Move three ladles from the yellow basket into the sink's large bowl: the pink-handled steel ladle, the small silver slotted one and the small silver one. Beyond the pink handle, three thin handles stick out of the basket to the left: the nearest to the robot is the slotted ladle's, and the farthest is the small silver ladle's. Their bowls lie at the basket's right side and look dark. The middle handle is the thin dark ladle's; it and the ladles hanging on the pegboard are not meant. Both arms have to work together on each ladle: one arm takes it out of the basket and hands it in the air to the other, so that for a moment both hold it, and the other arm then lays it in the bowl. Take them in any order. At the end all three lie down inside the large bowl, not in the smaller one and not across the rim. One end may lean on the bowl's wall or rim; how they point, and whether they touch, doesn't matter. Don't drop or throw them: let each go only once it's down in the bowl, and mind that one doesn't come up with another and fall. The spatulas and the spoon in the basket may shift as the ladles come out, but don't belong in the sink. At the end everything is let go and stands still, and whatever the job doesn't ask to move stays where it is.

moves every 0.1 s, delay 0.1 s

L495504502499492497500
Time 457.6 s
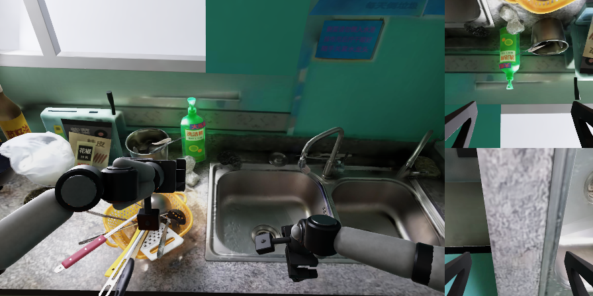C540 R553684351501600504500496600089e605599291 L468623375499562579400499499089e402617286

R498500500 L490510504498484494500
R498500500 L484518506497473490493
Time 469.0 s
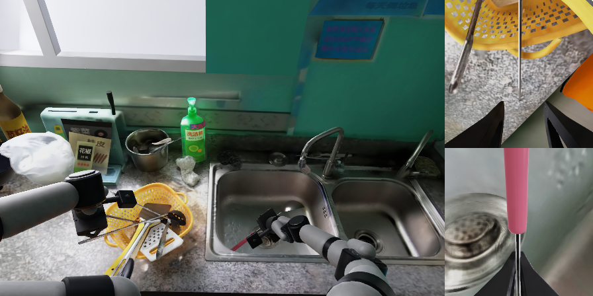C540 R546737418475583551444445562004e576644326 L422668363482598510545518413037e408585286

R499503498
R499503498
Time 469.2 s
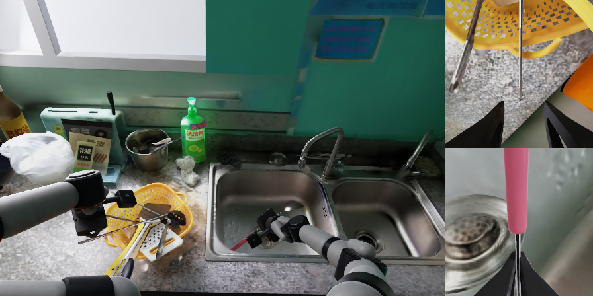C540 R546737418475583551444445562004e576644326 L422668363482598510545518413037e408585286

R499503498
R500503498
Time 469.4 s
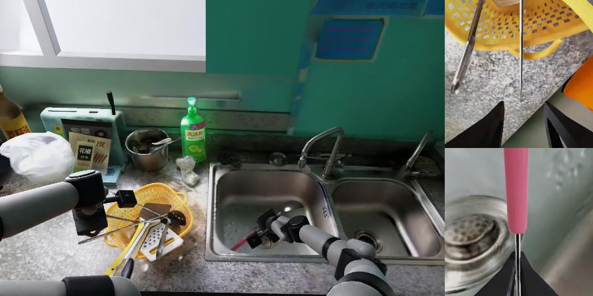C540 R545737418475582551444445562004e576644326 L423668364482598511545518412037e408585286

R500503498
R500502498
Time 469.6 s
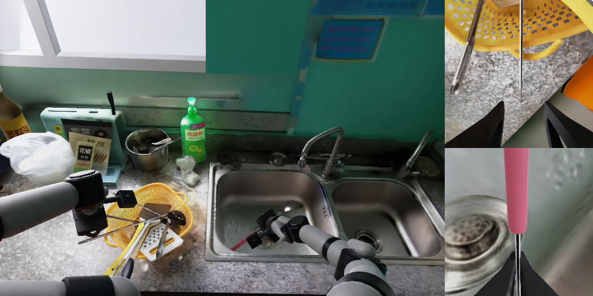C540 R545737418475582551444445561004e576644326 L423668364482598511545518412037e408585286

R500502498
R500502499
hold
R500502498
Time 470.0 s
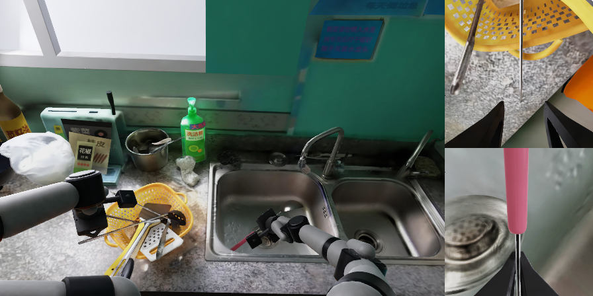C540 R545737418475582551444445561004e576644326 L423668364482598511545518412037e408585286

hold
hold
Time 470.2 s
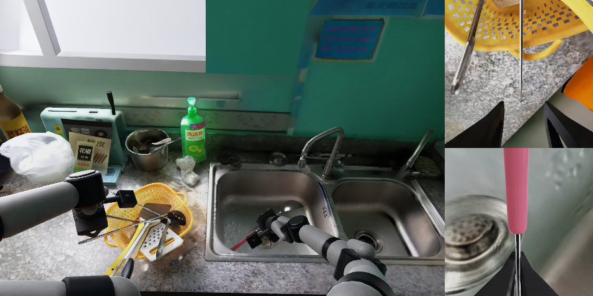C540 R545737418475582551444445561004e576644326 L423668364482598511545518412037e408585286

R500501499499501500533 L496518503500501500500
R500500499499501500533 L492535505499503500500
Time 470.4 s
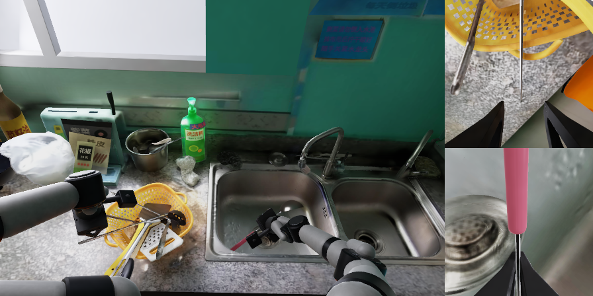C540 R545738418475582551444445562010e576644326 L422669365481598512544519412037e407587287

R500499500500500500526 L491542503
R500495503501500500507 L495537501
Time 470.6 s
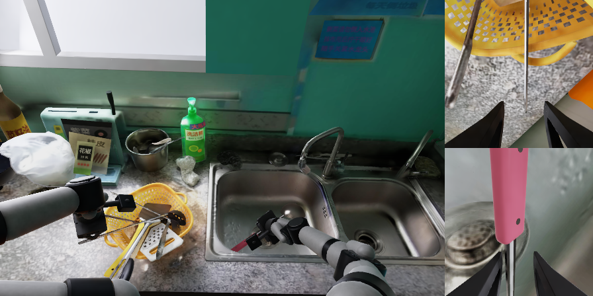C540 R545739417475583550444445562032e576644326 L420675365481598511543518411037e406589289

R503482498 L497519502501500500463
R506472491 L499507500500500500463e502498503
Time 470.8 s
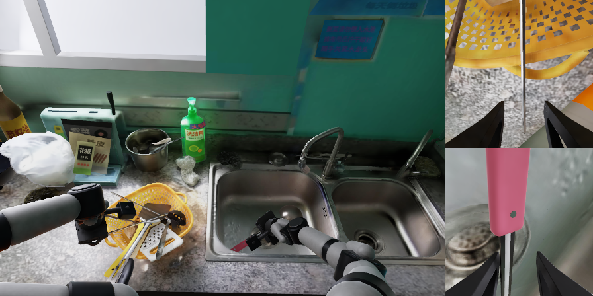C540 R543738415473582550444445562035e578643325 L419683366482598510543517411023e405594291

R512465494 L499500500500500501477e505491503
R515463501
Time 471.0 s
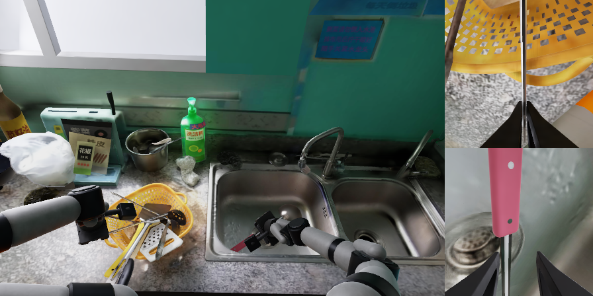C540 R544732413473583549444445562035e582639323 L419682366482598511543518411004e405593291

R509475503
R504489503
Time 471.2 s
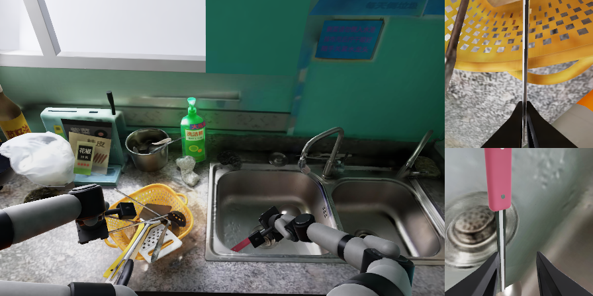C540 R546726413474582551444444561035e585635322 L419682366482598511542518411004e406592292

R503498501
R503501500
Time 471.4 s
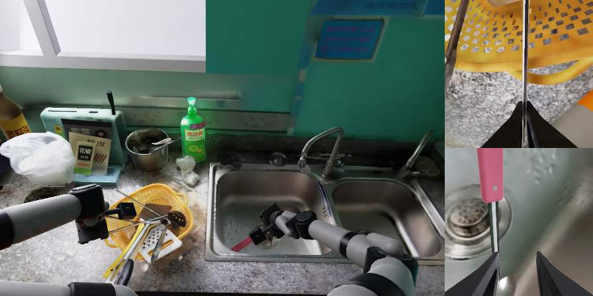C540 R546725414474582551444444561035e586634322 L419682366482598511542518411004e406593292

R502500500
R502500500
R502500500
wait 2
R497485496501503501500 L500489499
R494469492501505503500 L500477500
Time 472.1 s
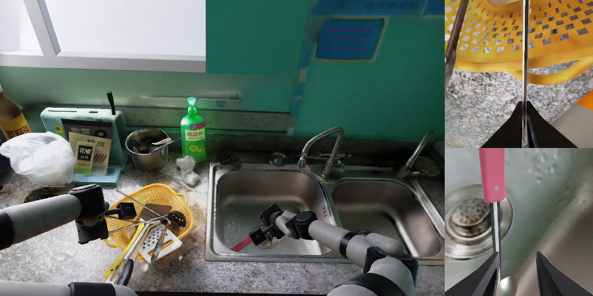C540 R546725413475582551445444562035e586634322 L419682366482598511543518411004e406592291

R490447489503508505500 L500461501
R493433491506511505500 L502453502
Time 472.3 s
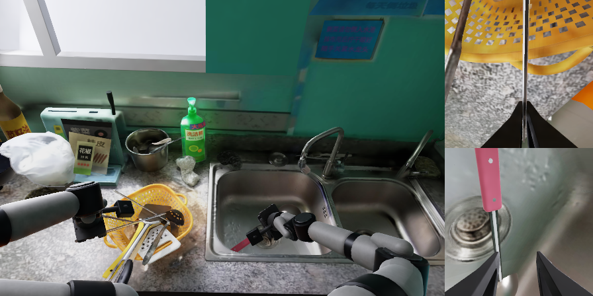C540 R543716410474581553451442565035e591628318 L419675366481598510543518411004e408587289

R489430487507510504500 L510451506500501497497
R486434486507508504500 L519452511499501494497e515476494
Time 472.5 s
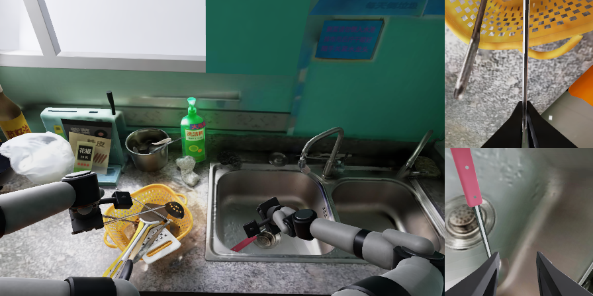C540 R540703407476577558458437566035e594621315 L420667366482598509543516411004e410582288

R478437486510505505500 L536466522498500488497e507496511
R472437486512504505500 L547479528497500485497
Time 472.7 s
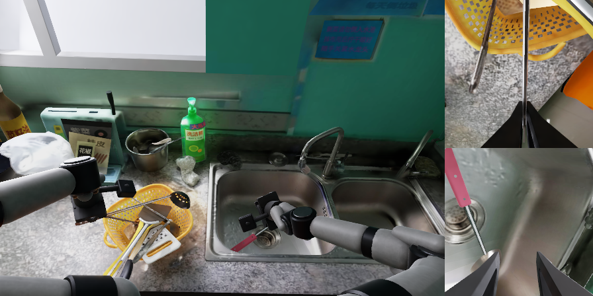C540 R536691404476574563463433564035e596615312 L427657371489599510543514411004e412580289

R463442485515501504500 L554496527494500481497
R457444486517498504500 L552506522490499481497
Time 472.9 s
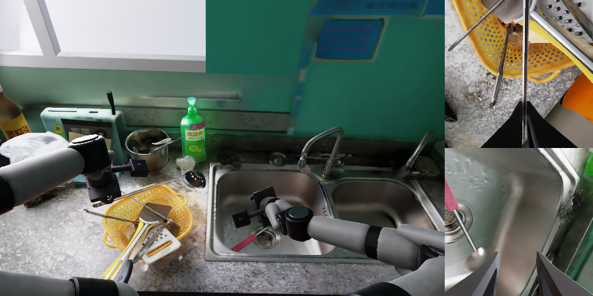C540 R529680400476567570467427559035e597611311 L438655376502600507544505410004e414581295

R452449487520495503500 L552501527492500482497
R447450487522492503500 L552498527494500483497
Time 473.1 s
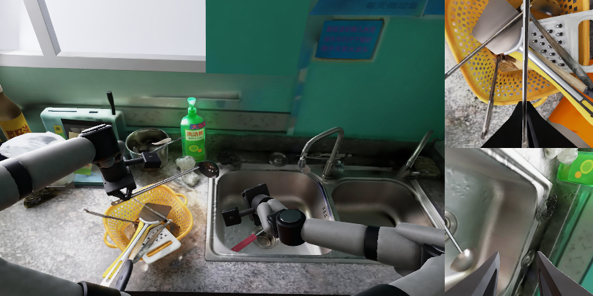C540 R522670398474558577467419549035e596610311 L449655382515599502544495411004e418583302

R443452485522491503500 L541498521496500487497
R443452486522492502500 L530500514496501490497
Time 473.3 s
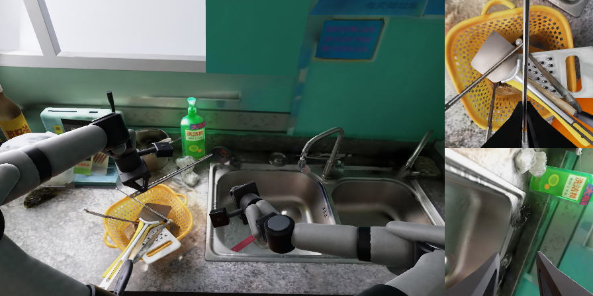C540 R511662395469546583466413535035e593610314 L457654387525597500544488411004e421583307

R443452486521492502505 L516499507497501495497
R443452484521491503505 L507497503
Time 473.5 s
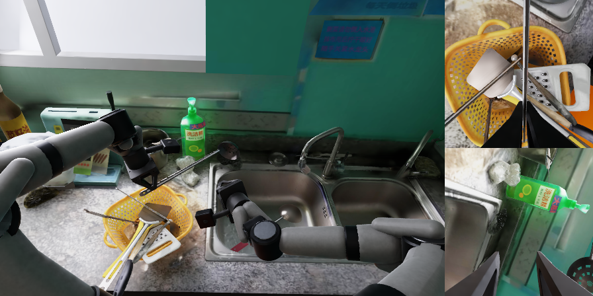C540 R501654393465534587465409522037e589610318 L460654388529596497543484411004e423584310

R454461487517492503500 L503497500e498503500
R465471489513494502500 L503496501
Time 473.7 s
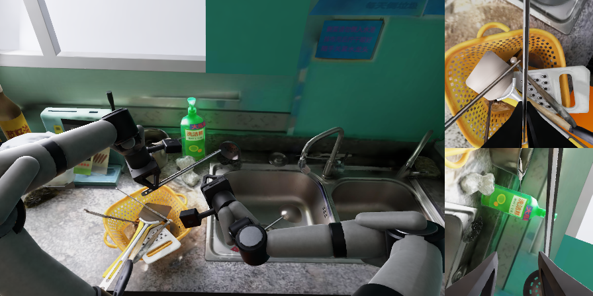C540 R491646390460524589466406509039e584609321 L461654388528596496542484411004e424584310

R482483495508497501500 L501497500
R493491498504499501500 L499498500
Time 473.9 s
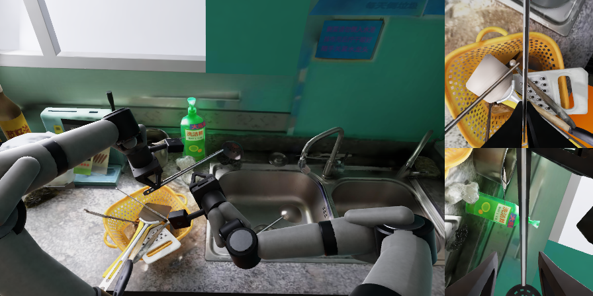C540 R487643388458519589466406504039e582609323 L462654388529596496542484410004e423584311

R499495501 L500498500
R500496501
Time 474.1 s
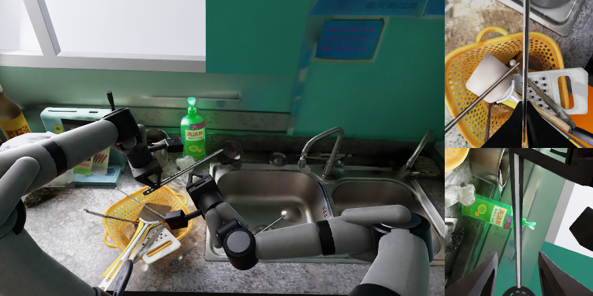C540 R487643388458519589467406504039e581609324 L462654388529596496542484411004e423585310

R499496501
R500496501
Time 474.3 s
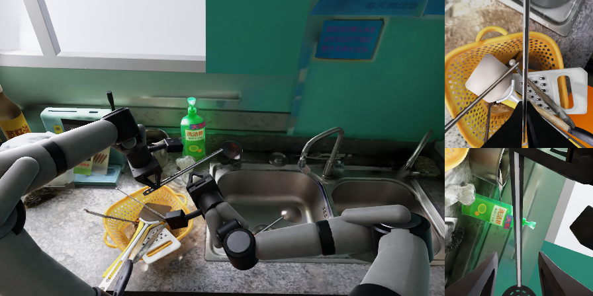C540 R487643388458519589467406504039e581609324 L462654388529596496542484411004e423585310

R500497501
R500497501
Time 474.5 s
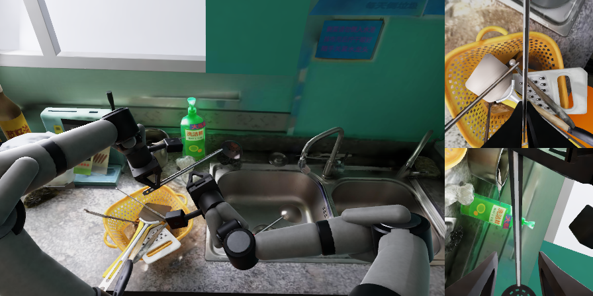C540 R487642388458518589467406503039e581609324 L462654388529596496542484411004e423585310

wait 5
R492504516501499499500
R485509532
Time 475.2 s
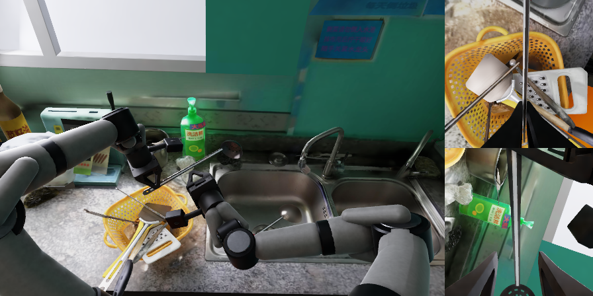C540 R487643391458517589466406502039e580610325 L462654388529596497542484411004e423585310

R482509535
R481509526
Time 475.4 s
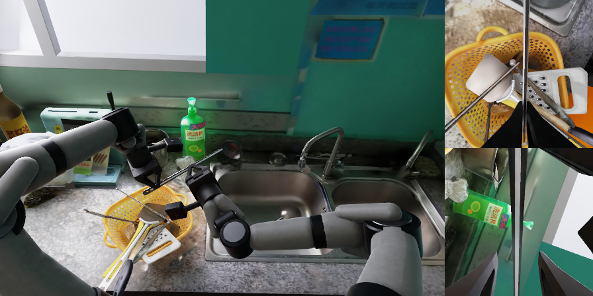C540 R484643399459515590465406500039e577612327 L462654388529596497542484411004e423585310

R487507512498499500462
R495503504498500500462
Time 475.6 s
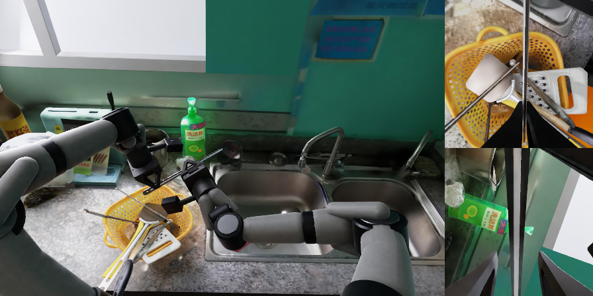C540 R482644403458515590465406500026e575613328 L462654388529596497542484411004e423585310

R498503498498500500475
R499502499499500500490
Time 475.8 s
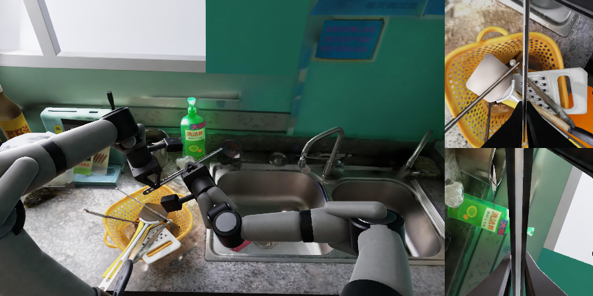C540 R482645403458516590465406500012e574614329 L462654388529596497542484411004e423585310

R499502499499500500490
R498502498499500500490
R499502499
R498502498
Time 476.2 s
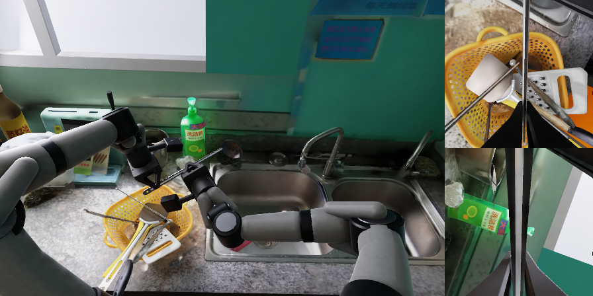C540 R482645403459516590465406500012e574614329 L462654388529596497542484411004e423585310

R498502498
R498502498
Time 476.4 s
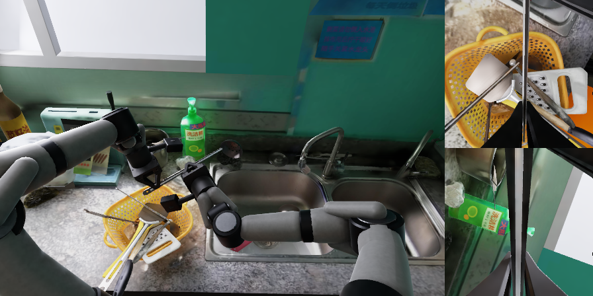C540 R482645403459516590465406501012e574614329 L462654388529596496542484411003e423585310

R498501499
hold
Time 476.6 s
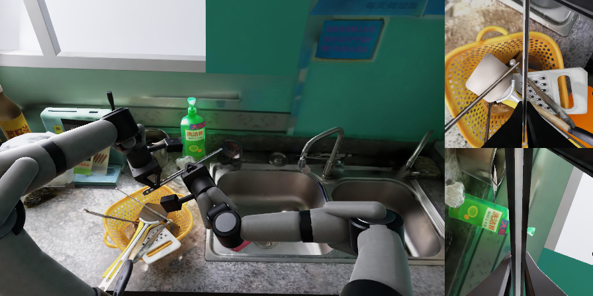C540 R482645403459516590465406501011e574614329 L462654388529596496542484411003e423585310

hold
L500500500500500500527
L500500500500500500527
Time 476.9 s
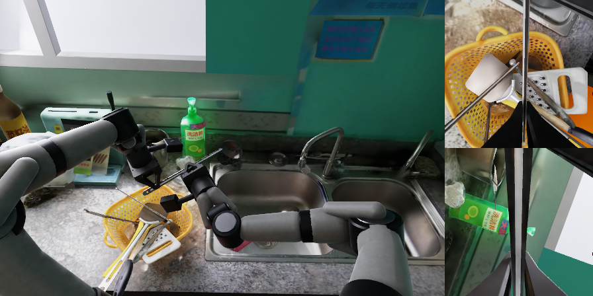C540 R481645403459516590465406501011e574614329 L462654388529596496542484411009e423585310

L500499500500500500521
R502500501
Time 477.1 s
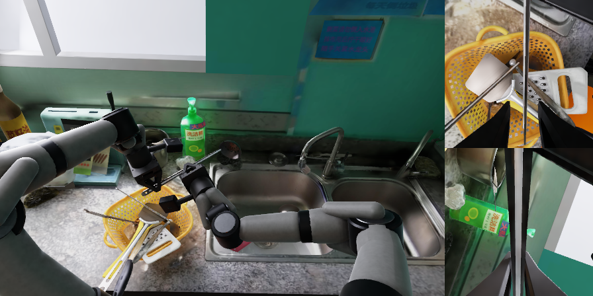C540 R481645402458516589465406501011e574614329 L462654388529596496542484411027e423585310

R515509503494502503490 L498493500
R527519504487504506490 L496488501
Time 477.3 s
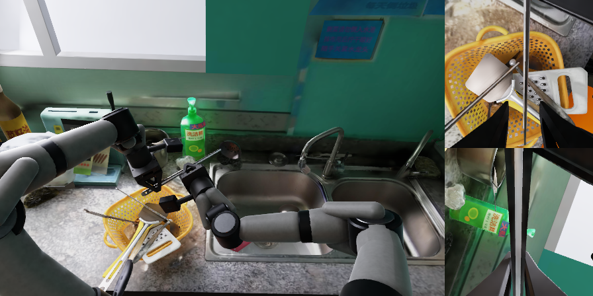C540 R481646402457518589466406503011e575615328 L462654388529596496542483411029e423584310

R544530508480509508490 L492480502501501501500
R552537509477510509490 L488477503
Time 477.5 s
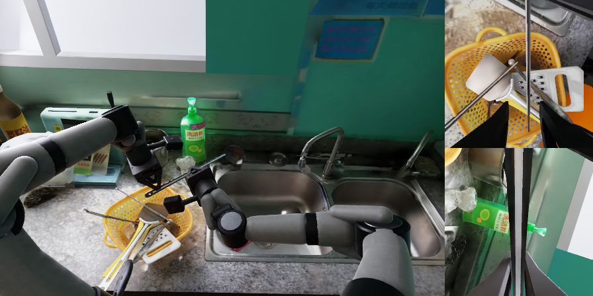C540 R488651403461527588472405517011e580617326 L461650388528596496541484410029e424583309

R553539508476510510490 L483485505503507505500
R555541508476511510490 L480495508505512509500
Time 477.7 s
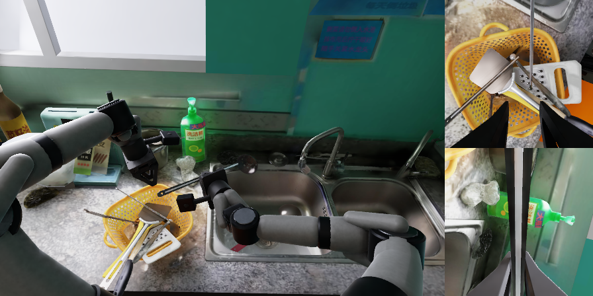C540 R498659404463539585481408534011e586620323 L458646389525597497539487409029e424582308

R553542506475510508490 L480508506504514510500
R551542504474509507490 L481516504503515510500
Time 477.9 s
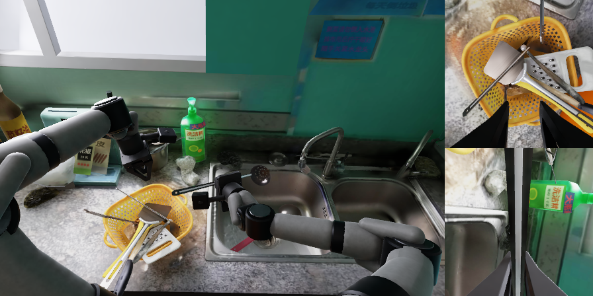C540 R505665405465548581487412546011e590621320 L454646391520598499533492406029e424581308

R549543502474509504490 L481519505503516511500
R550544502474510501490 L482519505504515511500
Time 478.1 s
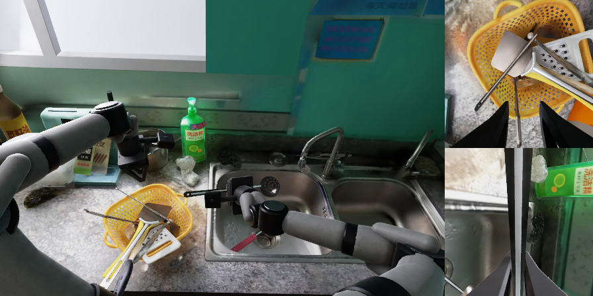C540 R516675405467563570495425566011e594622316 L449649393510600501520499402029e423581308

R546545499473508497490 L482520505504515511500
R542543498473506496490 L481520506504515511500
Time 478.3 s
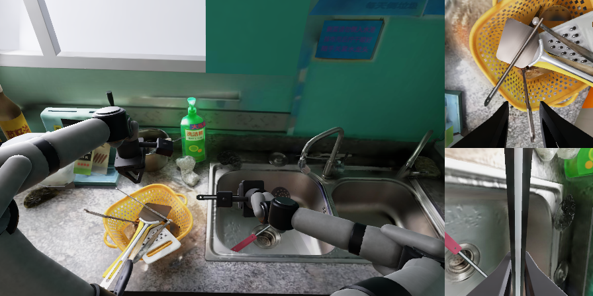C540 R525685404472576558498439579011e595622315 L446653394502600503510502401029e423582308

R538541497474505494490 L481519507504515511500
R536538497475505493490 L482519507505516510500
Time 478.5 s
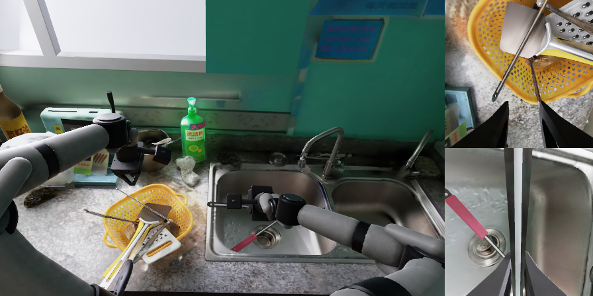C540 R532693403476585546499452588011e595622316 L443655395496600505502505400029e422583308

R529538496475503494490 L482519506505516510500
R528541495475503494490 L482519506504515510500
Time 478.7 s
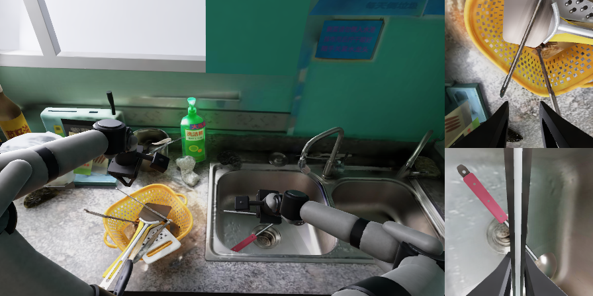C540 R540703401482595526500474596011e592623318 L438659397487599511488509401029e421583308

R523547495480503495490 L484518506504514510500
R516551496485502496490 L486517506504513509500
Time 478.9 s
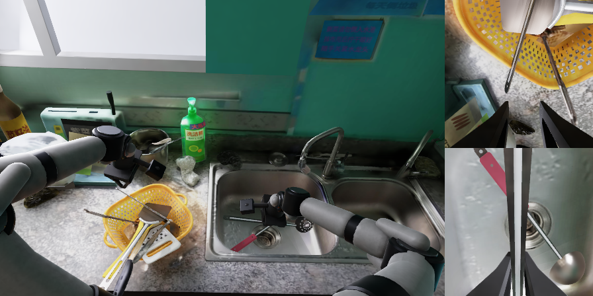C540 R546711400487598512501488599011e588626321 L435662398481597515478511403029e421584308

R506557493489500500490 L489515503502511507500e494508500
R501559492493500501490 L492512502502508505500e494507500
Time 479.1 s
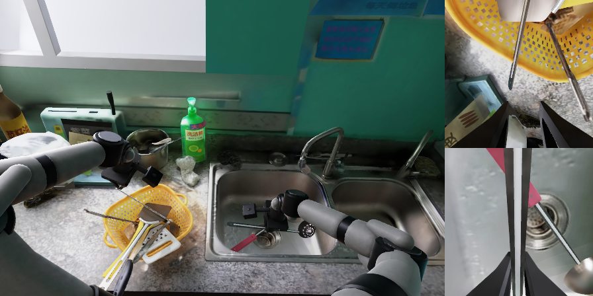C540 R548723399488599504501496600011e585631323 L432664399476595519470511405029e420585308

R499550494496500501490 L493510502501507504500
R498541497 L495509502501507503500
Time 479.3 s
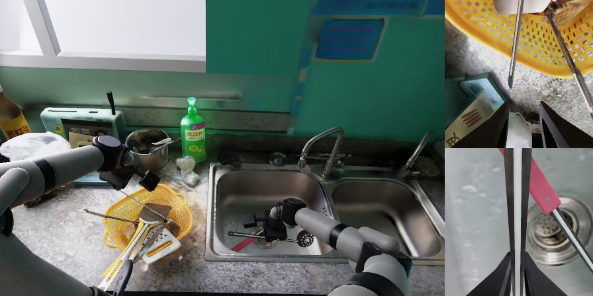C540 R548734396487599499501501600011e582637324 L431666400474594521465511407029e419586308

R498527501 L496507501501504502500
R500518503 L499505500
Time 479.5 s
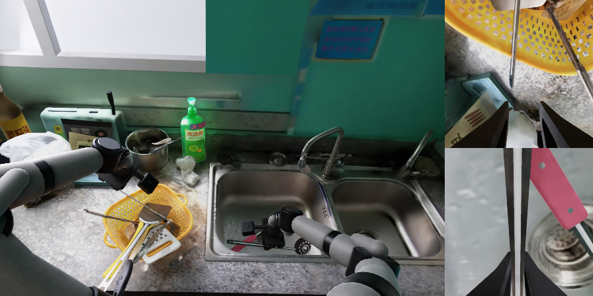C540 R547740395487599498500502600011e579641325 L429666400473594522463511408029e419586308

R501508504 L501503499
R502502505 L500502500
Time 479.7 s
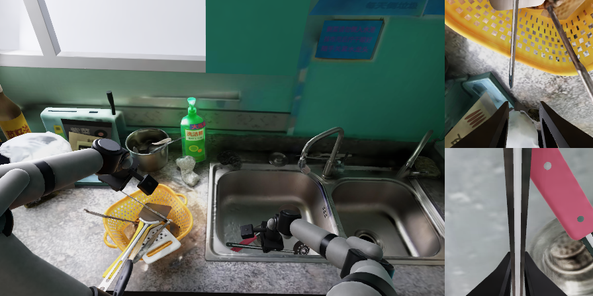C540 R547742396487599499500501600011e578643325 L430667400473594522462511408029e419586308

R502500503 L500502500
R502500503 L500502500
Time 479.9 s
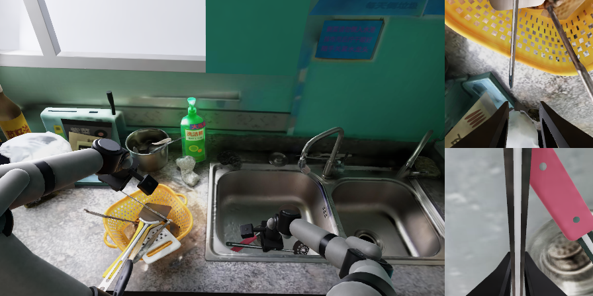C540 R547742396487599499500501600011e578643325 L430667400473594523462511408029e419586308

R502500502 L501502499
R502500502 L501502499
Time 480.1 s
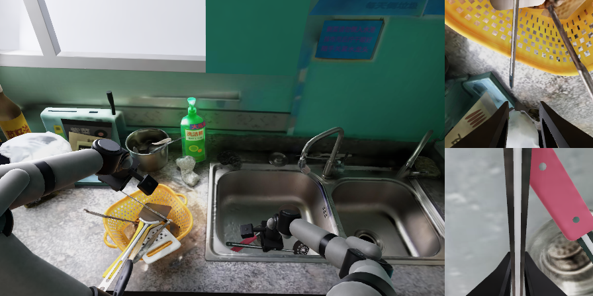C540 R547742396487599499500501600011e578643325 L430667400473594523462511408029e419586308

R502500502
R502500501
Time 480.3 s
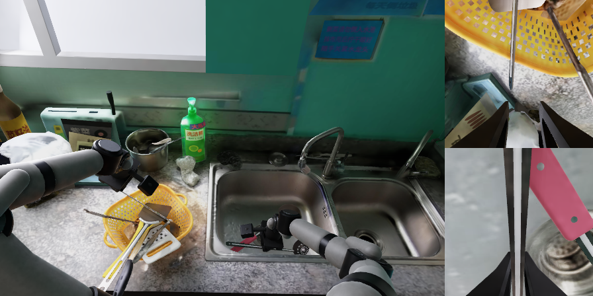C540 R547742397487599499500501600011e578643325 L430667400473594523462511408029e419586308

R502500501
hold
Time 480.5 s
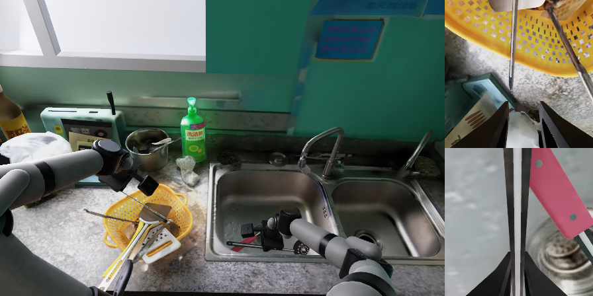C540 R547742397487599500501500600011e578643325 L430667400473594523462511408029e419586308

hold
R501500500500500501518 L498510507500504500500
R500500500500500501518 L497519513500508500500
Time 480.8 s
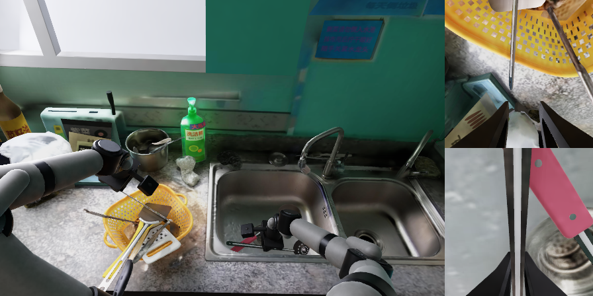C540 R547742397486599500501500600012e578643325 L430668401474594524459512409029e419588309

R500500500500500500516 L495527515500508500500
L496529515499508500500
